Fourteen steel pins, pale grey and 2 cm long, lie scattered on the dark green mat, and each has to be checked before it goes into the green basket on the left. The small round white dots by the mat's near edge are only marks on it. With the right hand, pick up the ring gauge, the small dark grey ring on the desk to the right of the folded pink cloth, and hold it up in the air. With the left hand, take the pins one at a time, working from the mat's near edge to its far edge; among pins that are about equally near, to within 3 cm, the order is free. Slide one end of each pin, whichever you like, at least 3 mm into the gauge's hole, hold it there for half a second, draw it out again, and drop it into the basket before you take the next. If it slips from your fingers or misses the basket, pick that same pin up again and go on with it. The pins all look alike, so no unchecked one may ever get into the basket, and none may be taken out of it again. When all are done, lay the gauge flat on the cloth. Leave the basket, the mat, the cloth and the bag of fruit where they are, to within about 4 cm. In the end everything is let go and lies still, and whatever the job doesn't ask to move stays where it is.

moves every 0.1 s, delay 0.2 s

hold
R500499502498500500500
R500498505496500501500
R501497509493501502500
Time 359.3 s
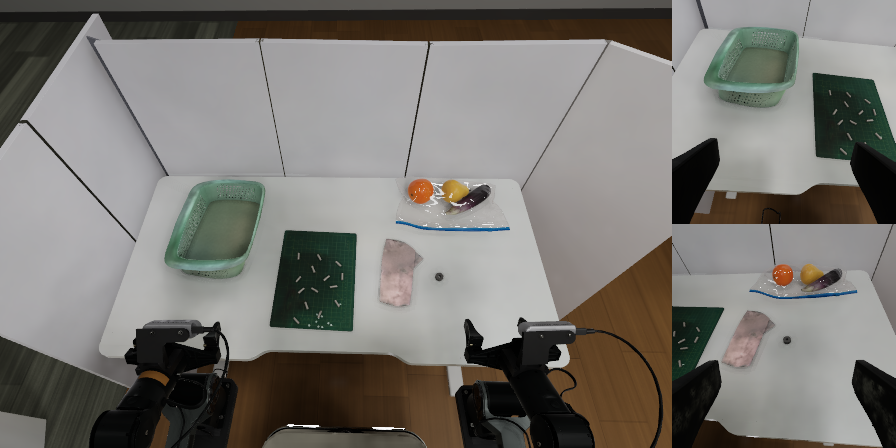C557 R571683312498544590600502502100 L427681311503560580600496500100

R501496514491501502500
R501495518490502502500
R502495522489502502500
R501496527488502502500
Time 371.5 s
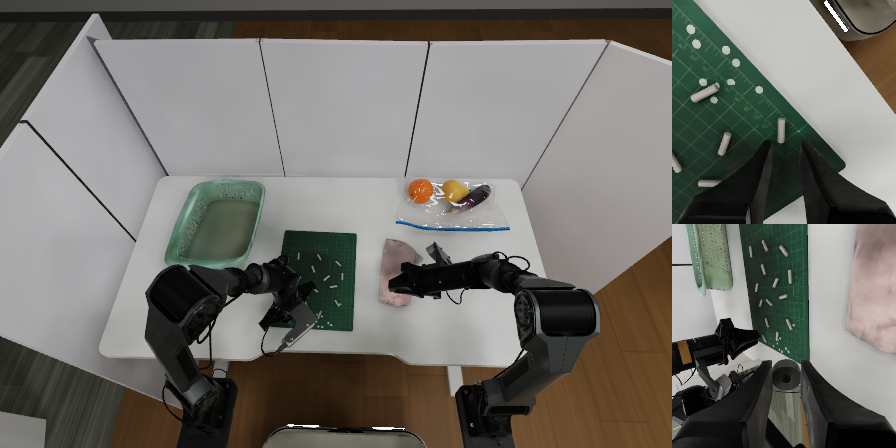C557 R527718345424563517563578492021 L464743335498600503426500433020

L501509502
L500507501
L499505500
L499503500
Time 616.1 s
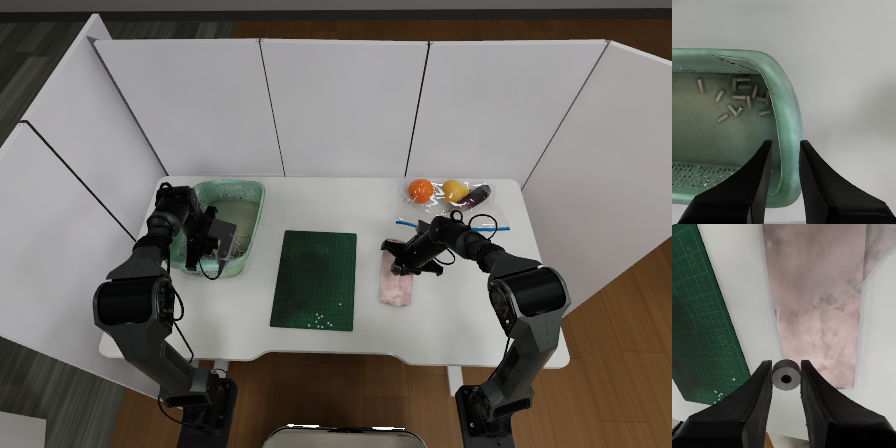C557 R533728362473596510592529473021 L416711365496600507484506402019

R510519516495505479490
R508520513496505483490
R506518509497504488490
R504515506498502493490
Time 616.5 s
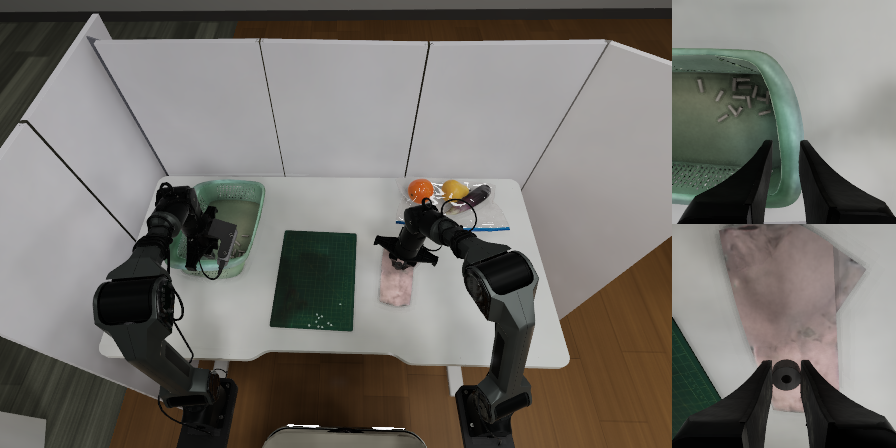C557 R536734368498600504594504467021 L416711365496600507484506402019

R502512504500501496490
R501510502
R500508503
R500508503
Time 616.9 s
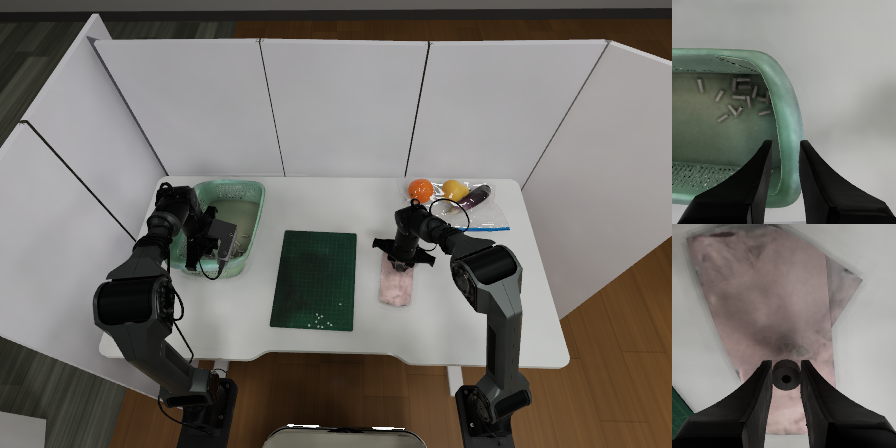C557 R537740369506600500594495465021 L416711365496600507484506402019

R500509502
R501510501
R501508501
R501505501
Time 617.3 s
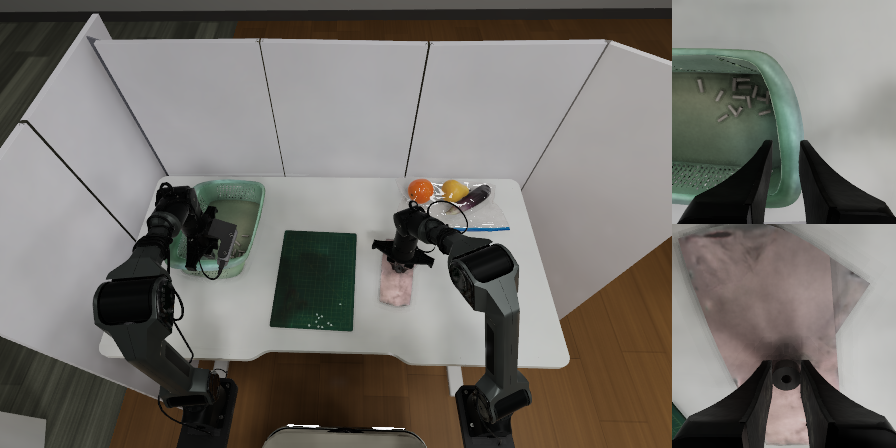C557 R537743369506600501594495465021 L416711365496600507484506402019

R501502501
hold
hold
hold
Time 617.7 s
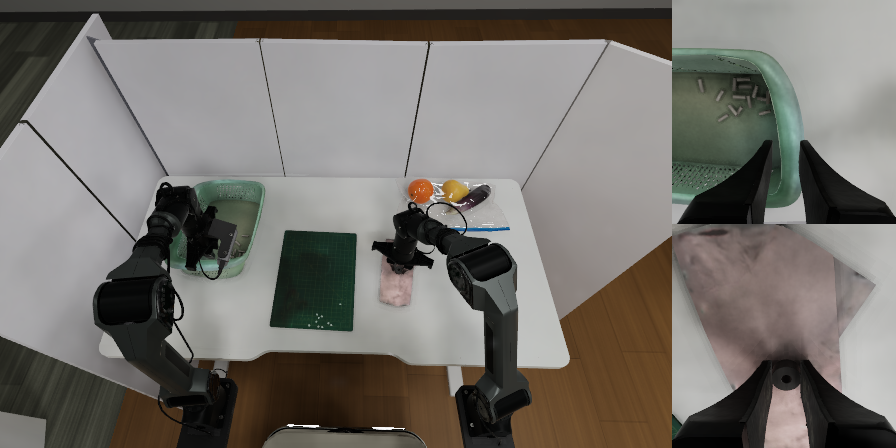C557 R537744369506600501594495465021 L416711365496600507484506402019

hold
hold
R499500500500500500522
R499500500500500500522
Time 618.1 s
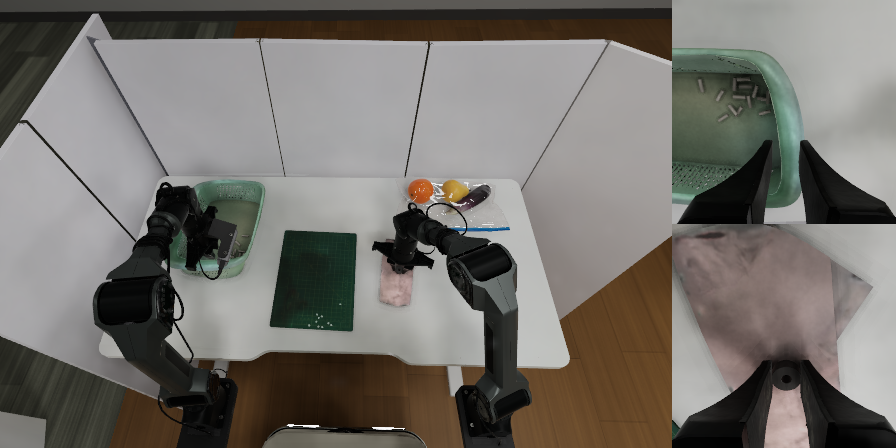C557 R537744369507600501593494465021 L416711365496600507484506402019

R500499500500500500517
hold
hold
hold
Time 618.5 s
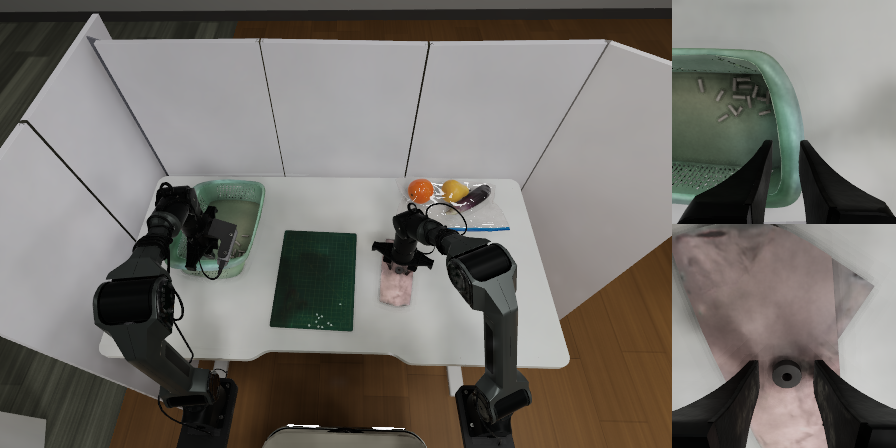C557 R537744369507600501593494465041 L416711365496600507484506402019

hold
R500485500
R501470499
R503459494
R504453490
R505458487
R506464484
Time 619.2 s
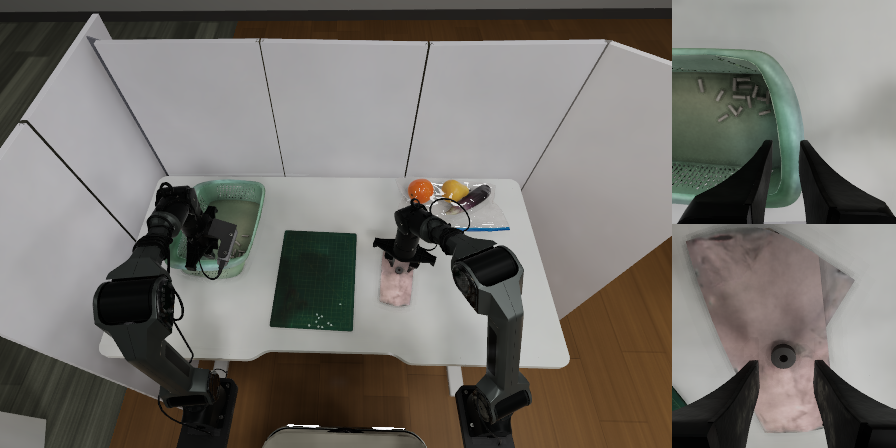C557 R538735368507600502593494465041 L416711365496600507484506402019

R505478487
R503489491
R501496495
R500498496
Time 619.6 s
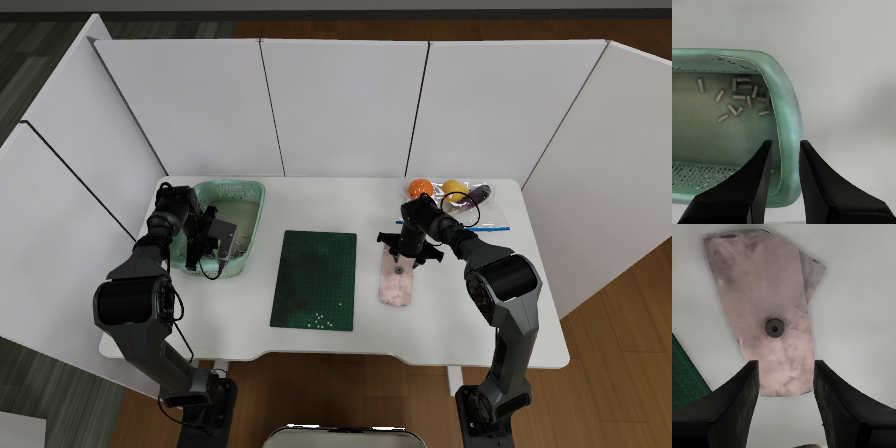C557 R539726366507600503593495465041 L416711365496600507484506402019

R500498497
R500498498
hold
hold
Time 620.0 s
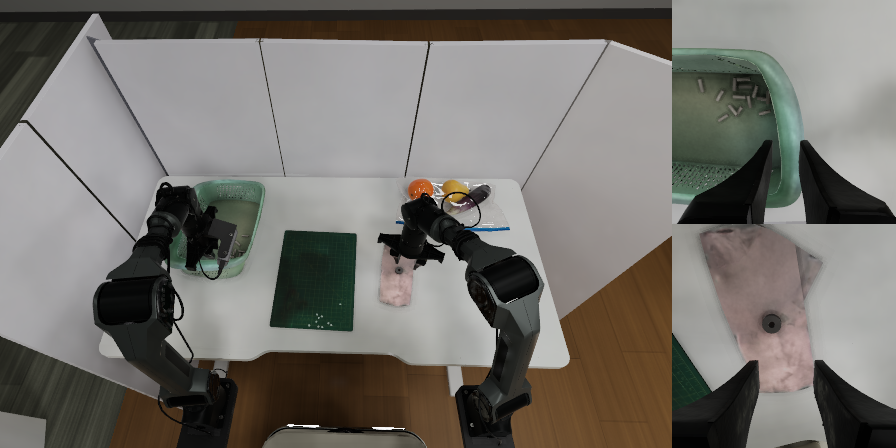C557 R539726364507600502593494465041 L416711365496600507484506402019

hold
hold
hold
hold
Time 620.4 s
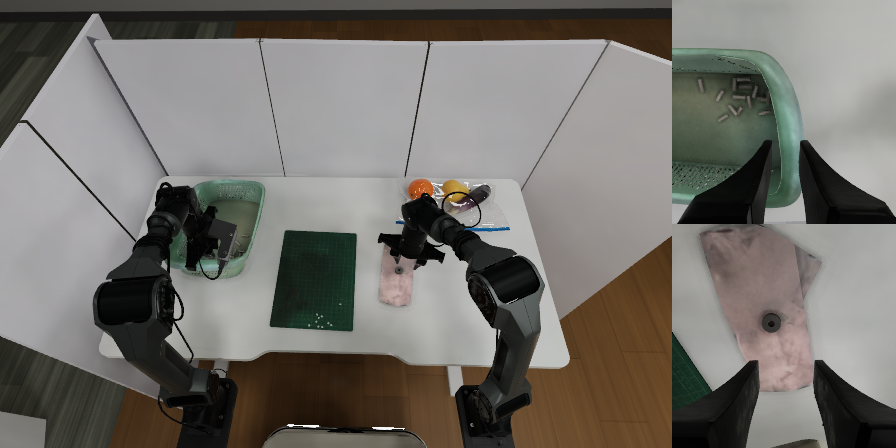C557 R540725364507600502593494465041 L416711365496600507484506402019

hold
hold
hold
hold
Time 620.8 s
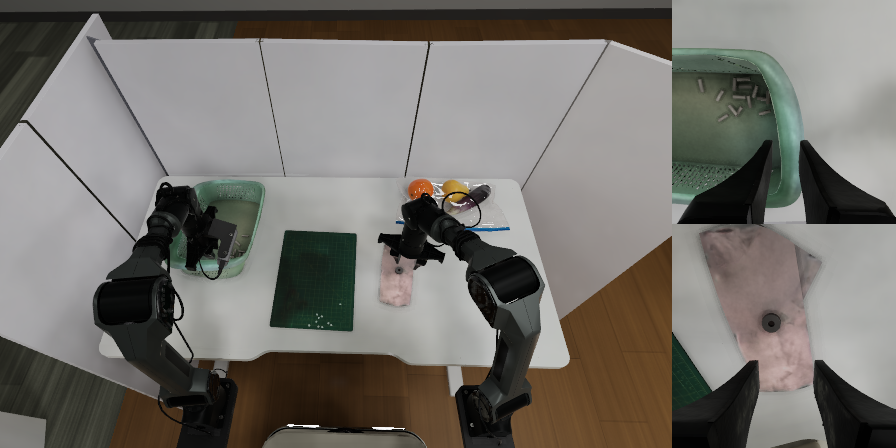C557 R540725364507600502593494465041 L416711365496600507484506402019

hold
hold
hold
hold
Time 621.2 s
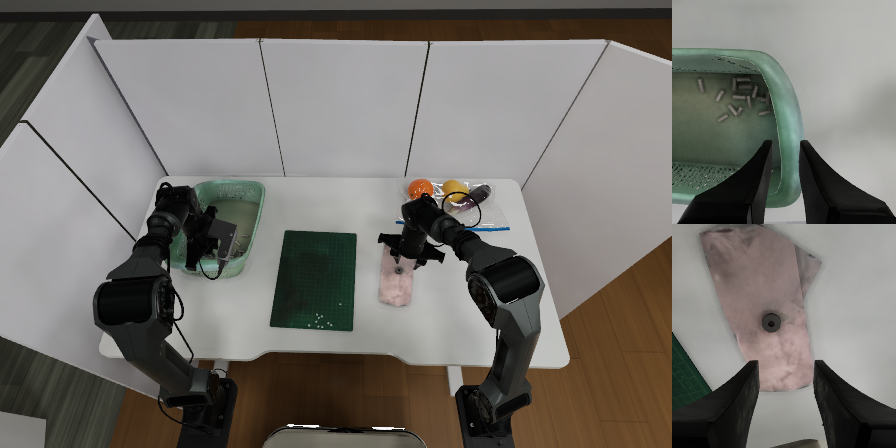C557 R540725364507600502593494465041 L416711365496600507484506402019

done
